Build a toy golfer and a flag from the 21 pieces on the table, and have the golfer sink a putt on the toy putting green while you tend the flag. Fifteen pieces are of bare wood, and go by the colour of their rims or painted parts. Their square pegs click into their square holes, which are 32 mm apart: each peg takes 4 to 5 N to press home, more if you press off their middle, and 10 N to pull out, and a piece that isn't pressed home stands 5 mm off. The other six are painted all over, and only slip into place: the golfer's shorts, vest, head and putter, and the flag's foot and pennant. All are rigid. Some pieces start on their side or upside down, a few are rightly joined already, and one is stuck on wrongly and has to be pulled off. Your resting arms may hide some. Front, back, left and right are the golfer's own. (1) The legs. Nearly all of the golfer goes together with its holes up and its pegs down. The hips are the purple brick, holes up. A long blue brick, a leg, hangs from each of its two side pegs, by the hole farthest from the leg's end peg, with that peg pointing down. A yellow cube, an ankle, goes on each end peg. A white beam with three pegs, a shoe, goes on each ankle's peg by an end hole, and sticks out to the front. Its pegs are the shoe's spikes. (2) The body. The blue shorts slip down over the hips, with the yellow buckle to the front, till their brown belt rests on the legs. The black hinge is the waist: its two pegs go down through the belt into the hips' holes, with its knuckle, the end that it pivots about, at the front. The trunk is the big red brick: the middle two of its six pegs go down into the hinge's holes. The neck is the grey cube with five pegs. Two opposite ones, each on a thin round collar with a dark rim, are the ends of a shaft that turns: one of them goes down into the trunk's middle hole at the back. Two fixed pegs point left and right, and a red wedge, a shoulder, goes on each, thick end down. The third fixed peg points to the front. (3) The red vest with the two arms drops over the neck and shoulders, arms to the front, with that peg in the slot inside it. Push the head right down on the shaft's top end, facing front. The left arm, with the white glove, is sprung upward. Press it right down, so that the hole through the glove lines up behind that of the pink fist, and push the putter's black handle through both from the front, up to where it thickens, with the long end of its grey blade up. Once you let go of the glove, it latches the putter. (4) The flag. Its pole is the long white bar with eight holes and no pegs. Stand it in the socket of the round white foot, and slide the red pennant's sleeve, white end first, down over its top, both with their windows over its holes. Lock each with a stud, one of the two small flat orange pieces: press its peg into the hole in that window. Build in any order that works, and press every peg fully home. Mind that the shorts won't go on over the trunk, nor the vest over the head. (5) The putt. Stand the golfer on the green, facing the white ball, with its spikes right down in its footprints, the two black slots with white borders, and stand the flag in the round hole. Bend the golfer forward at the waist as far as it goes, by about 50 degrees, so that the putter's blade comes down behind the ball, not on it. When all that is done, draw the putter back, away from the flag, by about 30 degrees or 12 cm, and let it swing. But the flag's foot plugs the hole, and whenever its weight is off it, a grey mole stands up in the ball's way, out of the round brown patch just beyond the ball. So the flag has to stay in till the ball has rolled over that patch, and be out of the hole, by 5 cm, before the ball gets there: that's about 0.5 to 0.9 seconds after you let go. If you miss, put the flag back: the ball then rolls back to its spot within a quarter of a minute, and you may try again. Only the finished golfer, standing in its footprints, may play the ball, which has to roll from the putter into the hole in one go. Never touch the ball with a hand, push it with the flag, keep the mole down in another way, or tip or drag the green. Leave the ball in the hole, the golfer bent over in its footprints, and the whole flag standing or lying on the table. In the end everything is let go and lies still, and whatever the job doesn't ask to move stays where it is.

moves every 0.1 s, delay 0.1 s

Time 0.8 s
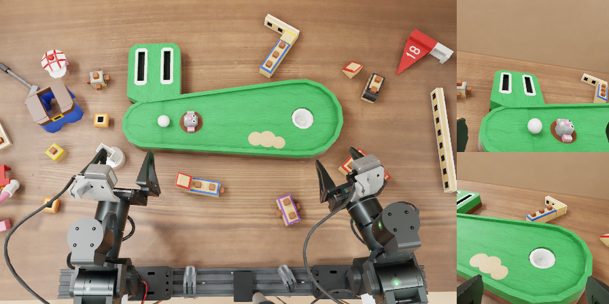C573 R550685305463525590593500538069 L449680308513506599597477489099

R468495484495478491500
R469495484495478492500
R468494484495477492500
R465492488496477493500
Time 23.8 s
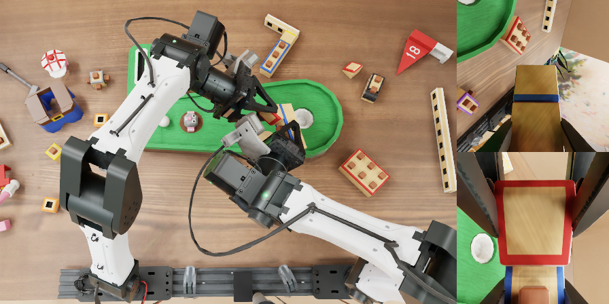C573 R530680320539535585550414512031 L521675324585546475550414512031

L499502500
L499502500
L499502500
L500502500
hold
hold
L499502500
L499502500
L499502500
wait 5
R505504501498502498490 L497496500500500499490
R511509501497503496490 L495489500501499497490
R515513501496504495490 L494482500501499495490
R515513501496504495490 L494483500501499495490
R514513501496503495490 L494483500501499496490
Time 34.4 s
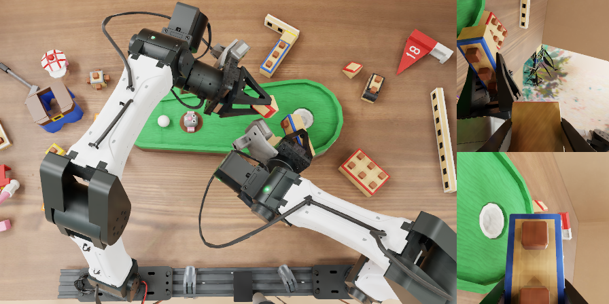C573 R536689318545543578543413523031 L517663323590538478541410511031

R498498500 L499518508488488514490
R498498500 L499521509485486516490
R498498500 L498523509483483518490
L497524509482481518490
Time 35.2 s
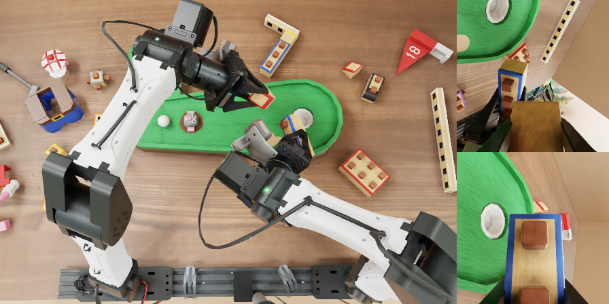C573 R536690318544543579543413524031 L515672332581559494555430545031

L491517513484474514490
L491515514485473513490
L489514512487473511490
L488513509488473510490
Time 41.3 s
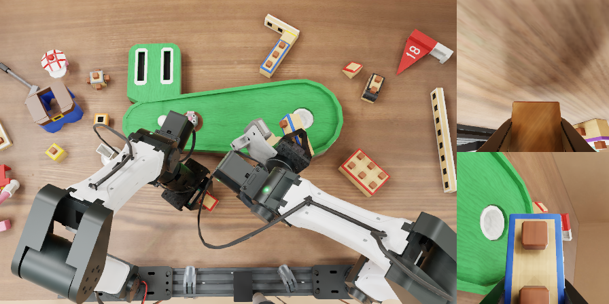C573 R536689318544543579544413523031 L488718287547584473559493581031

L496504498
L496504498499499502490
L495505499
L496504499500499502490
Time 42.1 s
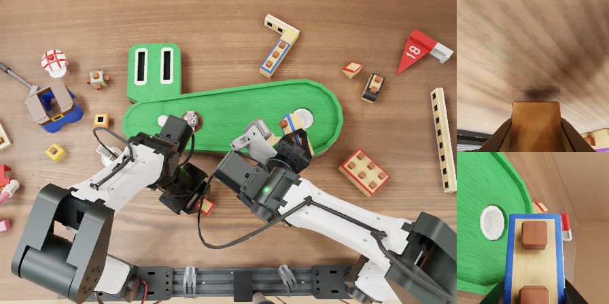C573 R536689318544543579544413523031 L485720285543586472559496581031

L498508501
L499508500
L498505499
L498503500
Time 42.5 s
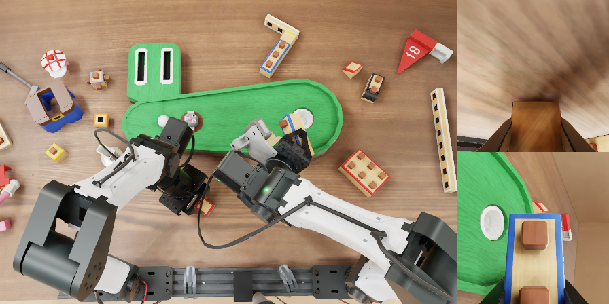C573 R536689318544543579544413523031 L485722285543586472559496580031

L499502500
L499502500
L499502500
L499502500
L499502500
L499502500
L499502500
L500500500500500500490
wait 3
L500500500500500500526
L500500500500500500526
L500500500500500500516
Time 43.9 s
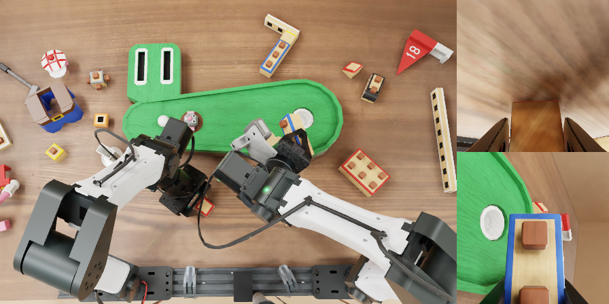C573 R536689318544543579544413523031 L485722285543586472559497581055

hold
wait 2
R513496501502505500490 L498491504502500499500
R526492501503509501490 L496482508503500499500
R534488503505513502490 L496474514505501498500
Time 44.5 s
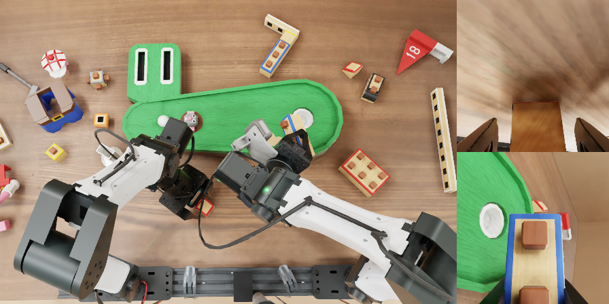C573 R538688318546543578544413523031 L484722284542586470558500581055

R540486504507515502490 L498468522509502497500
R544489503507516501490 L500467522512505496500
R547490501506517501490 L500470515512507497500
R546494499505516500490 L500473511511508498500
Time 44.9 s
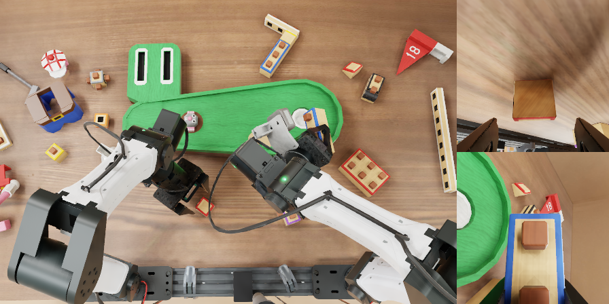C573 R550683319556541572550414510031 L483714287543586473560496580055

R546496498504516499490 L504474508512511497518
R548498496503517498490 L509475506514514497518
R547499496502516498490 L511476504515515497508
R547499496502516498490 L513477504516516497515
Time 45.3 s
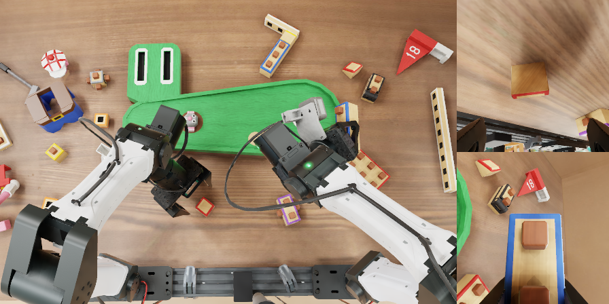C573 R563680320567540563553415497031 L484710287541588476567489573073

R548498496502517498490 L513478504517516497515
R544499497502515498490 L512480505516515497507
R542497499502515499490 L511485503516515497511
R543494499502515499490 L510490501515516497511
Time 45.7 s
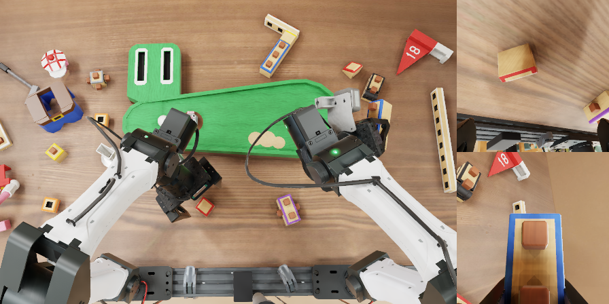C573 R575679320576539553553417485031 L486707286539590480575481563090

R541493500502514500490 L509493498514515498505
R541491501502514500490 L508496496513515498500
R542490501502514500490 L508497496513516498500
R541489502503514500490 L508496498514516498500
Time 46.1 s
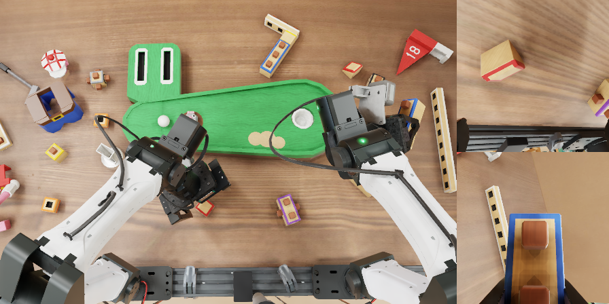C573 R589676320584538540550418473031 L489706286539591485583473549097

R526494501501508500490 L510495498516518498500
R512499501499503500490 L512495498518520498500
R503502502 L513496498519521498500
R502503502 L513496497519522498500
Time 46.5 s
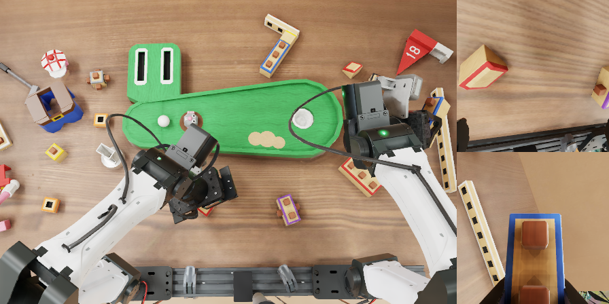C573 R597674319587537533547418468031 L494706285539592493589464527097

R503503501499501500490 L513496497519522498500
R502504501 L513496497519522498500
R502504501 L513496498520522499500
R502505501498501500490 L512496498520522499500
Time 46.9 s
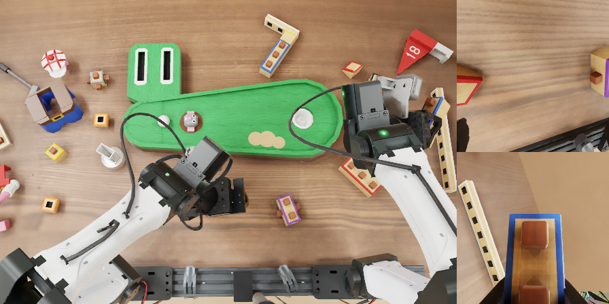C573 R597674319587537533547418468031 L499707284541591501591459501097

R502505501 L512495498520522499500
R502505500 L513495498520522498500
R502506501 L513495498520523498500
R502506501 L513495497520523499500
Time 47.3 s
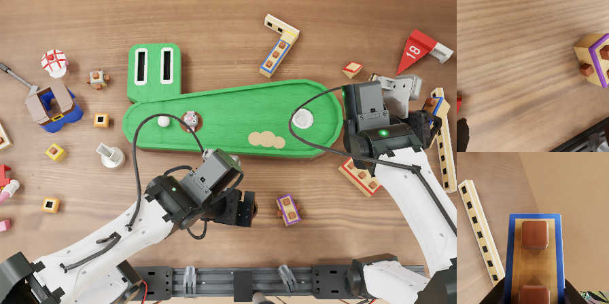C573 R597674319587537533547418468031 L504707283544589508588459474097

R502506500 L513495497521523499500
R502506500498500499490 L514495498521523498500
R502507500 L513495498521522498500
R502507500 L513495497521522499500
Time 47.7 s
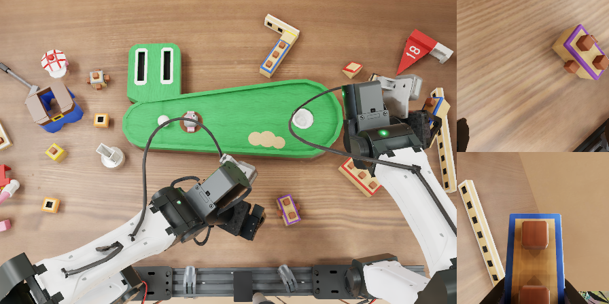C573 R597674320587537533547418467031 L509707283549586515578464449097

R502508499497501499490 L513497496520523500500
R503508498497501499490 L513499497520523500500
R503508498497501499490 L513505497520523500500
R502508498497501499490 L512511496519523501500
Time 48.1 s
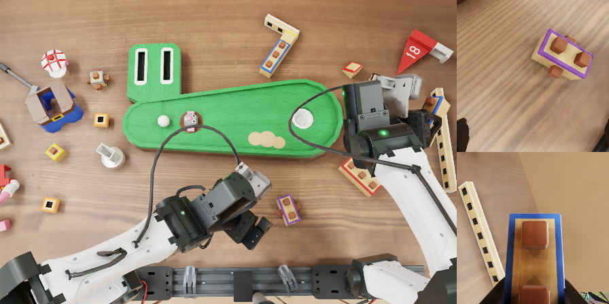C573 R597674320587537533547418468031 L514707282556581520564474428097

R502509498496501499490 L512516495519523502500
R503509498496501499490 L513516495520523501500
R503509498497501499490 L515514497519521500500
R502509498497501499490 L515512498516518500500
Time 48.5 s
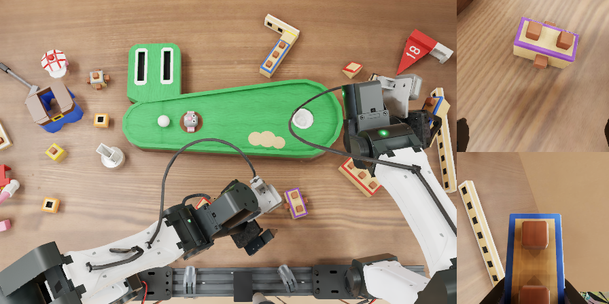C573 R597674320587537533547418468031 L519713281562575522547487413097

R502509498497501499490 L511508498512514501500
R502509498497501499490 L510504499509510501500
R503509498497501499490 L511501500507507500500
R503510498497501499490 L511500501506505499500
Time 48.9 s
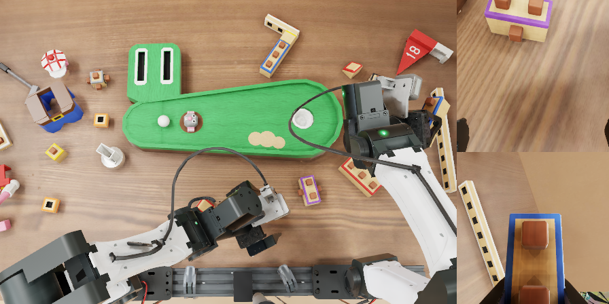C573 R597674320587537533547418468031 L522715282564573523539494408097

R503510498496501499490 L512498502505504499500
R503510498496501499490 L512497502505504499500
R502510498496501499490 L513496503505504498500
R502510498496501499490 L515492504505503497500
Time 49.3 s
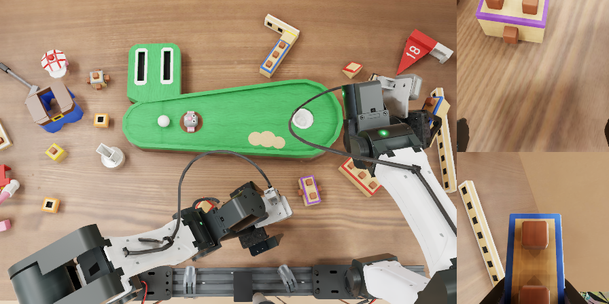C573 R597674320587537533547418468031 L524718282565573523537497407097

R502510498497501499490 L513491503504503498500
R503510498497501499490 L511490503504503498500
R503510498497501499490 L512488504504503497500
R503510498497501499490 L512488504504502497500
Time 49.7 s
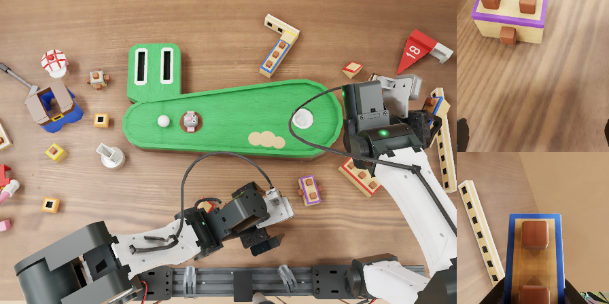C573 R597674320587537533547418468031 L525718282564573523536497407097

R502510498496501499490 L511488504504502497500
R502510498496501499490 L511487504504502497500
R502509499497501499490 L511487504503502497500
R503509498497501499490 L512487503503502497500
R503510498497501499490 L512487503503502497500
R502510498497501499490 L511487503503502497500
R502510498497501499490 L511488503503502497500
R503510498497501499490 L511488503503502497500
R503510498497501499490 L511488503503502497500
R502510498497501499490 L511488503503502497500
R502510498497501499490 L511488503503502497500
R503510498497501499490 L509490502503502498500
